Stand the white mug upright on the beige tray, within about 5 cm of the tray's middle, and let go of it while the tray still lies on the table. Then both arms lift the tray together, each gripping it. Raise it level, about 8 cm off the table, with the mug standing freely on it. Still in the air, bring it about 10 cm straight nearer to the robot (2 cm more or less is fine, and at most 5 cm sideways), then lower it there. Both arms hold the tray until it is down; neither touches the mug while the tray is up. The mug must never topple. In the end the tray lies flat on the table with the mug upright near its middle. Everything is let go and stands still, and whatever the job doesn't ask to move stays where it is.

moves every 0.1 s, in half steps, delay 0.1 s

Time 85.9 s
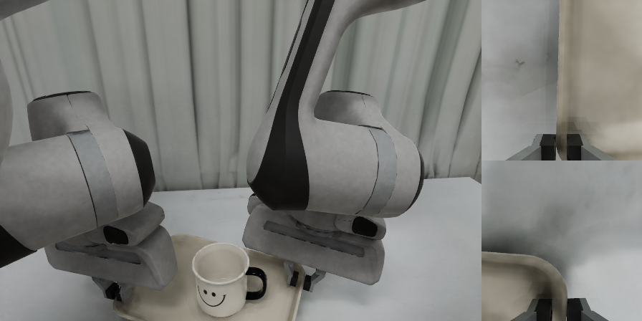C524 R522596339484597484595511470011e559444333 L454596332509599492594489469008e440443321

R500530502 L504530501
R498524502 L502524500
R496520501 L500518498
R496516499 L500514498
R496516499 L500514498
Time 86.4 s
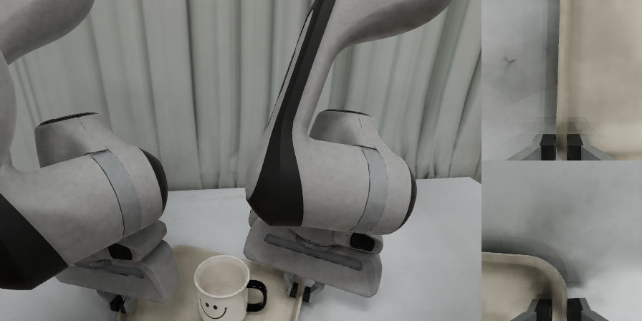C524 R522601339483597484595511469011e558450339 L454601333510599491594488469008e434451329

R496516499 L500514498
R496516499 L500514498
R496514499 L500512498
R496510499 L500510498
R498508500 L500506500
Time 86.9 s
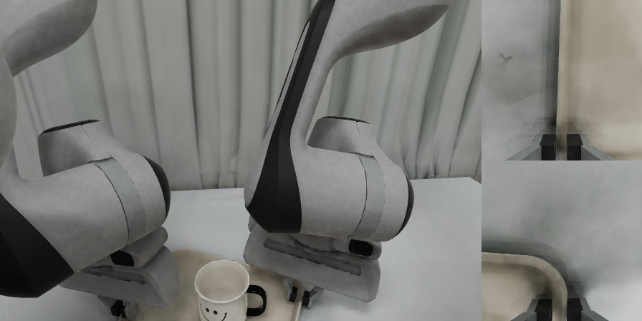C524 R522603339484597484595511469011e558452341 L454603332510599491594488469008e432454331

R498504500
hold
hold
hold
hold
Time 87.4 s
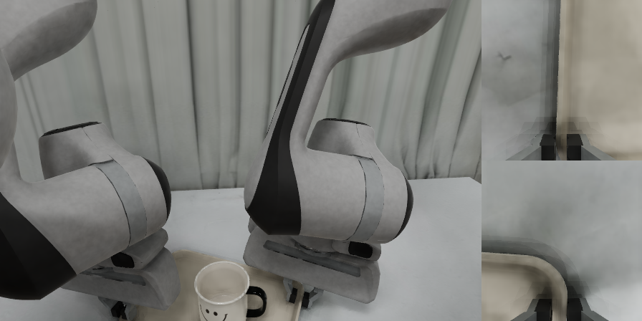C524 R522603339483597484595511470011e558453341 L454603333510599491594488469008e431454332

hold
hold
hold
hold
hold
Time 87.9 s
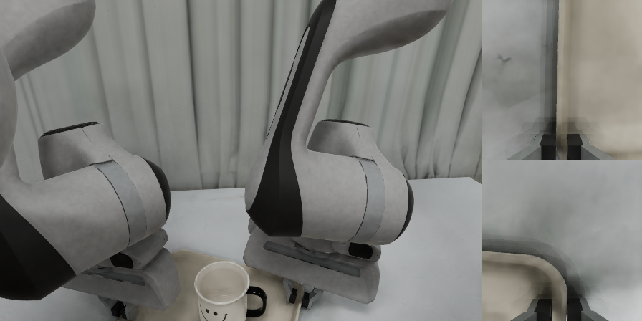C524 R522604339483597484595511470011e558453342 L454603333510599492594488468008e431455332

R498498498500502500514 L501498496500500500514
R498496498500502500507 L501496496500500500510
R498492500500502500514 L501494496500500500517
R496490497498500500505 L502490498500498500505
R496474497498500500507 L504476501500496500507
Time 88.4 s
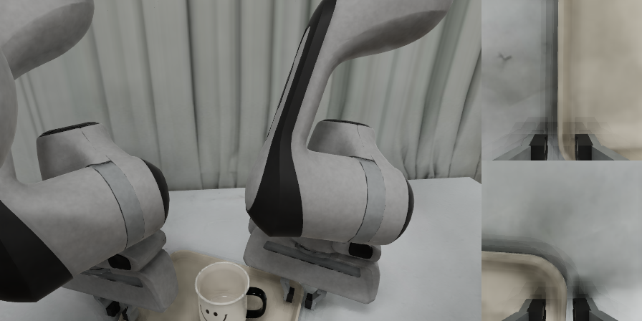C524 R522604339483597484595511470023e558452341 L454603332509599492593489466024e431454331

R496460497498500500505 L506460501
R501426496498500500510 L502426502500496500509
R505394495498500500508 L497394504500496500507
R520366489500500500512 L486364510502496500511
R539350484501498496507 L481340517504496503507
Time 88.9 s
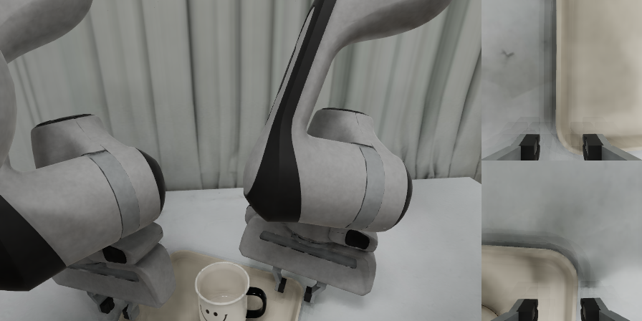C524 R519596340480596483594514469034e561446334 L452598332510599489593487466035e437446323

R549384481503498492505 L496362516506494501505
R556426480502500488500 L512396502506492499500e549412325
R547466481502498486500 L518436491503492496500
R527488480500498490500 L518468489500492498500
R513494482499498494500 L517484494498492498500
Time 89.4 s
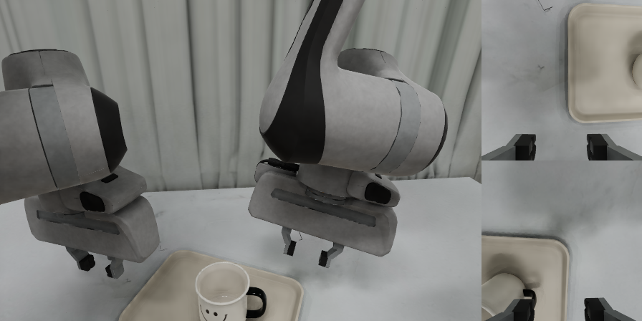C524 R524581340481597485594513470039e567432316 L449582334508599492593490465039e450430300

R509496483 L520488499499492496500
R506494487 L520486503499492496500
R507494491 L520486503499494496500
R507494497 L515486506501494496500
R506496501 L509486507
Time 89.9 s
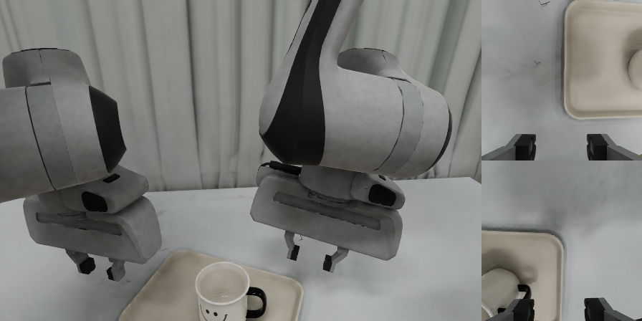C524 R525581338483597483594512469039e565432314 L451582333509599491594488467039e450429298

R504498503 L503490507
L500494502
hold
L497504495
L497504495
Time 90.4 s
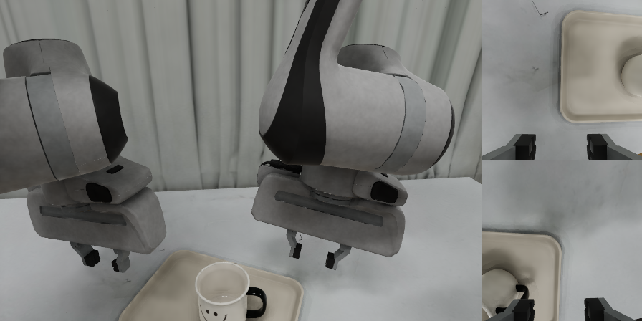C524 R526581338484597485595511470039e564431312 L451580334510599492594488468039e451428295

L497504495
L499504496
L499504496
L498504498
hold
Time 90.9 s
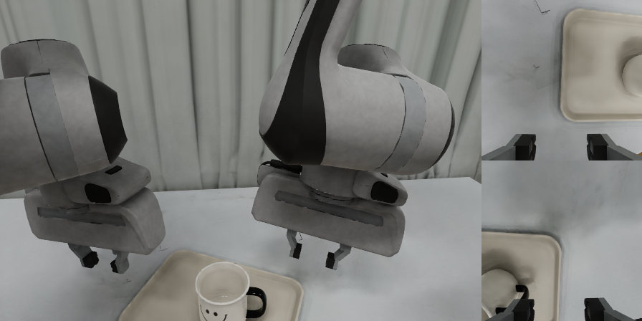C524 R526581338484597485595511470039e564431312 L451580334510599492594488469039e451428295

hold
R496502499
R496502499
R496502499
R496502499
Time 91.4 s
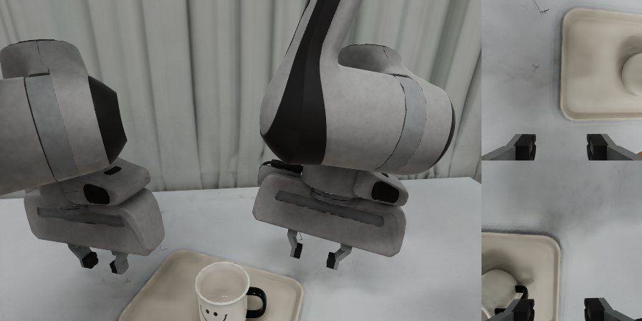C524 R526581338484597484595511470039e564431312 L451580333510599492594487468039e451428295

R496502499
R496502499
hold
R497500504
R497498506
R497498506
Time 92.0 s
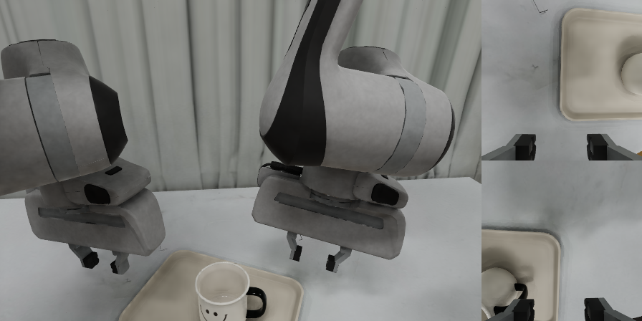C524 R525581337484597483595511470039e565431312 L451580333510599492594488468039e451428295

R499498506
hold
hold
hold
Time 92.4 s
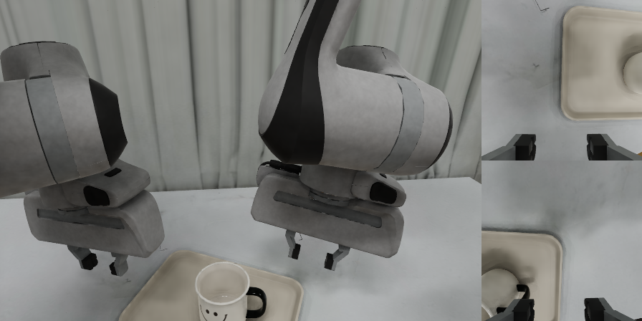C524 R525581338483597484595511470039e565431312 L451581333510599492594488468039e451428296

done
